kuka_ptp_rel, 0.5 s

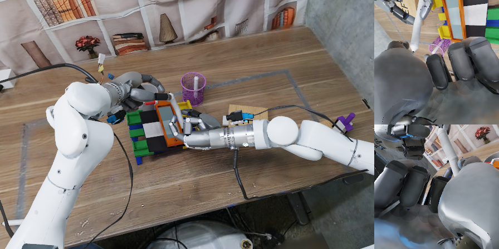R joints -37 -65 -45 -123 -153 -2 -21, 514 -20 212, 94 34 7, 33 -93 16, 12, tips -31 -158 224, -28 -177 225, -10 -145 131, 11 -149 125, 27 -153 115. L joints 27 31 27 -126 27 65 -59, 543 12 274, -13 -77 -62, 89 19 -42, 40, tips -31 140 236, -30 189 236, -4 146 139, 19 148 135, 33 153 123. Camera 48 86 875, 53 -15 -83, -27 -96 0

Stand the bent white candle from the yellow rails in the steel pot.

R: GRIP(0.0)
L: PTP_REL {A1 0.88, A2 -1.42, A3 1.00, A4 0.52, A5 0.16, A6 -0.40, A7 1.31}
L: GRIP(42.3)
